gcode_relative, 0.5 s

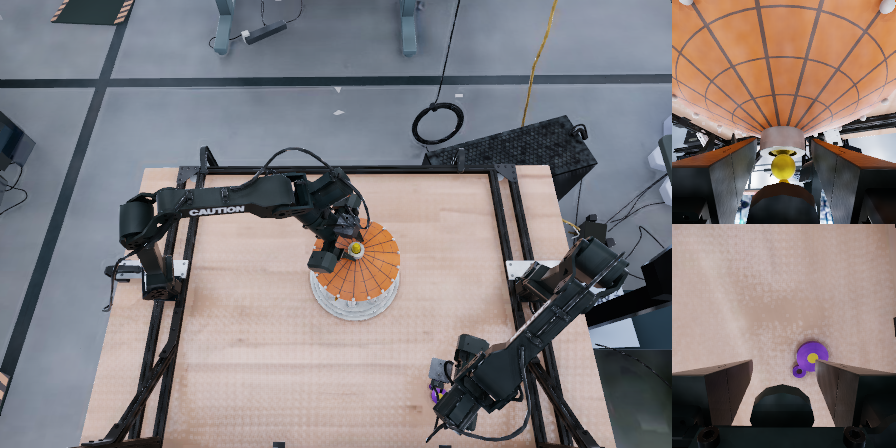R -221 -246 74, 0 0 -100, -95 30 0, 53. L 48 -18 202, -23 -61 -76, 93 -36 1, 45. Camera -265 1 1040, 41 3 -91, 1 -100 -2

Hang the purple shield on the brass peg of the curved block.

T1 G91 G1 X-17.5 Y17.4 Z-17.2 A0.1 B-0.1 C4.2 S54.0
T2 G91 G1 X1.2 Y-0.1 Z-0.3 A-0.1 B-0.2 C-0.1 S46.2
